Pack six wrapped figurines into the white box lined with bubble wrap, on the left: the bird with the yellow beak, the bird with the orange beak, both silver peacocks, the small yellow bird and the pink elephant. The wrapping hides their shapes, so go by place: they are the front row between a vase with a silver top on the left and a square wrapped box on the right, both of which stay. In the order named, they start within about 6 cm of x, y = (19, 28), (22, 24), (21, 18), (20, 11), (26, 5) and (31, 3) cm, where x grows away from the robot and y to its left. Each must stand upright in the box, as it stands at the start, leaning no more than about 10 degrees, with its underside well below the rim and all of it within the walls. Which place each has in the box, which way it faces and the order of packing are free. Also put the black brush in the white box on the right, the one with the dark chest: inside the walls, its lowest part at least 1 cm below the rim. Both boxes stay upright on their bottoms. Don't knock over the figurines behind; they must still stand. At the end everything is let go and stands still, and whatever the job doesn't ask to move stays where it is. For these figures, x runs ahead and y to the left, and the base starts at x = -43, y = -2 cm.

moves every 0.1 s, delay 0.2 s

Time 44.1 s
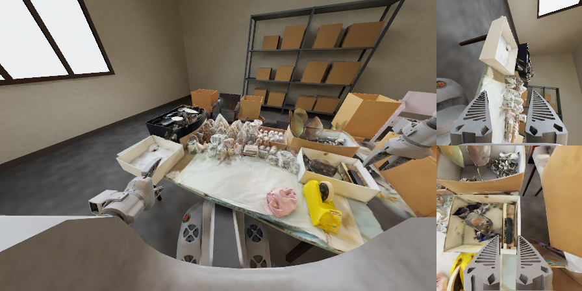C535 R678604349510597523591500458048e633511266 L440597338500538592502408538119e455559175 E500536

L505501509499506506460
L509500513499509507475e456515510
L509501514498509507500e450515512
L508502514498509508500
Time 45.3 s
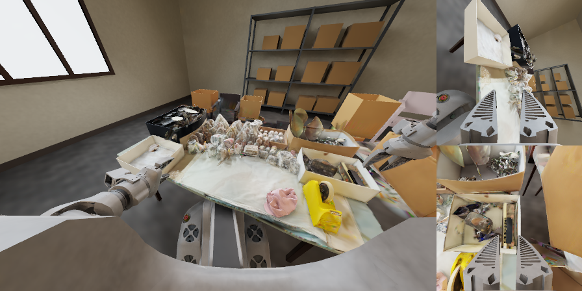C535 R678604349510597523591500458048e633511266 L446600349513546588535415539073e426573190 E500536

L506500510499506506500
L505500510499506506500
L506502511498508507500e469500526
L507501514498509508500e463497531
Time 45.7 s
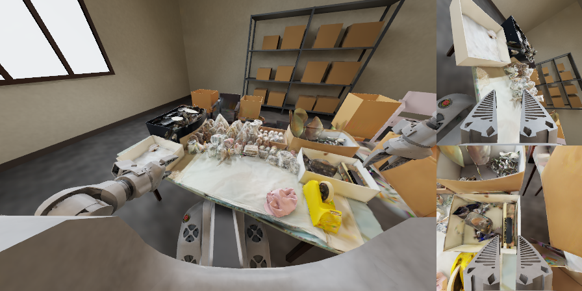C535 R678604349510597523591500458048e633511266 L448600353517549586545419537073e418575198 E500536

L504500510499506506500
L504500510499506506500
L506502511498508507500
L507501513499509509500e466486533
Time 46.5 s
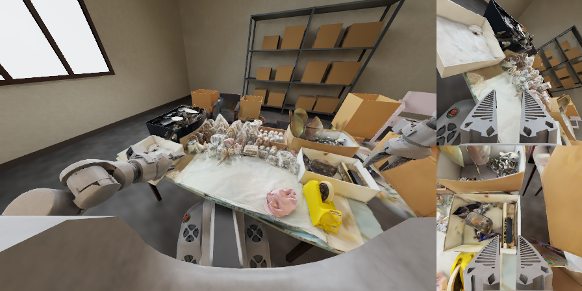C535 R678604349510597523591500458048e633511266 L453601362524557579567432529073e396569220 E500536

L503500510499506506500e474473525
L504500509499506506500
L507502511499508507500
L506501514499509509500e479466537
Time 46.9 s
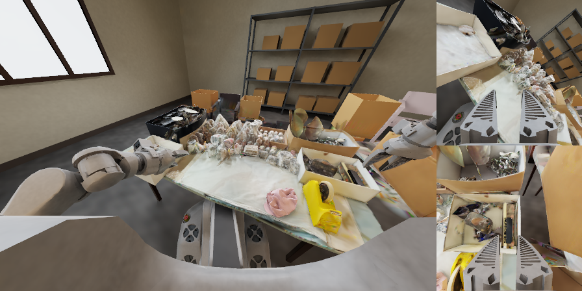C535 R678604349510597523591500458048e633511266 L455602365527560575575438524073e388563230 E500536

L503500510499506506500e481464528
L502499511499506507500
L505502511498507508500
L504498515499508509500
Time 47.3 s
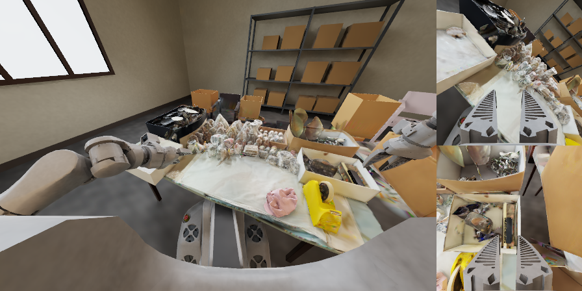C535 R678604349510597523591500458048e633511266 L458604369529565570583446516073e381551242 E500536

L501497512500506506500e493468524
L501496513500506506500e495467524
L504501512498507507500
L504494518500508508500
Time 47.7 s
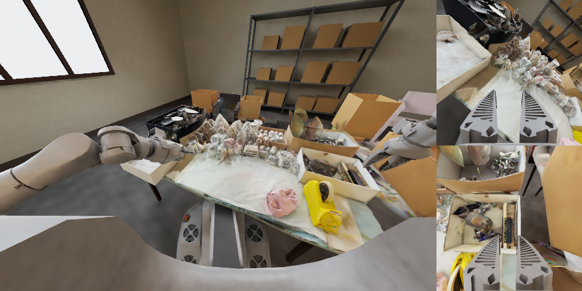C535 R678604349510597523591500458048e633511266 L461605373529570565589455509073e379541254 E500536

L501490516501506506500
L502488516501506506500
L504496514499508507500e506507526
L506491519500508507500
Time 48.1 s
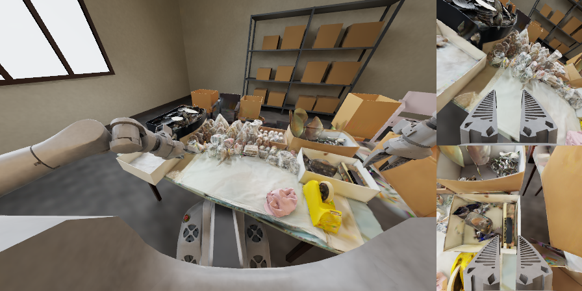C535 R678604349510597523591500458048e633511266 L462606376529574561593463502073e380536263 E500536

L505491515501505505500
L506491515501506505500
L505499513499508507500e507494528
L506495517500508508500e508489530
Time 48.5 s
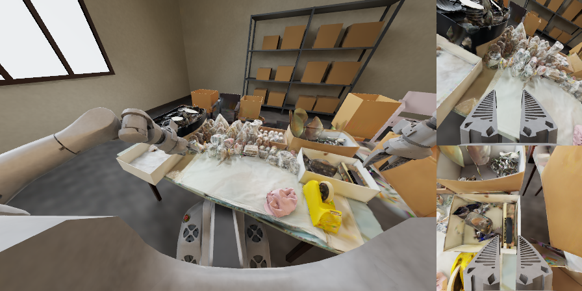C535 R678604349510597523591500458048e633511266 L464606381527577557595471493073e382538273 E500536

L502488518502505505500
L502490516501505505500
L503498511499506506500
L506497512500506505500e508486522
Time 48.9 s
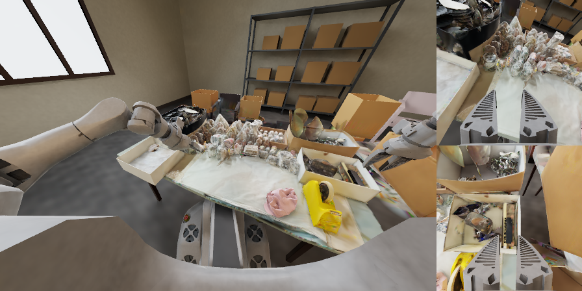C535 R678604349510597523591500458048e633511266 L466607385525581553597481483073e386536283 E500536

L506497511500506505500e506481519
L500489515501504504500
L502492512501504504500
L504498508500504504500
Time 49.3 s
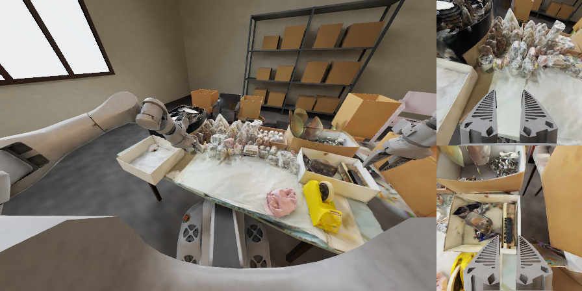C535 R678604349510597523591500458048e633511266 L468607388524584549596486477073e389533290 E500536

L503499507499504504500e506484513
L502499506499504503500e504480511
L500490512502502502500
L500495509501502503500
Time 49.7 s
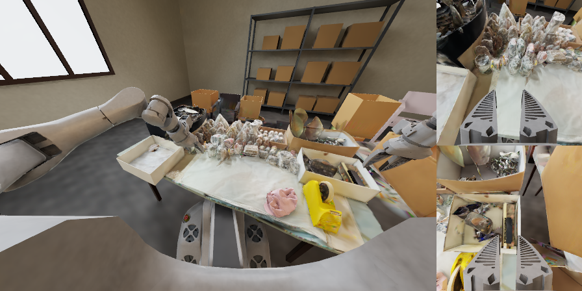C535 R678604349510597523591500458048e633511266 L470609389522586546595491471073e392530296 E500536

L502500505500503503500
L501499506500503503500e505485509
L501500504500502502500e504482507
L500490511502501502500
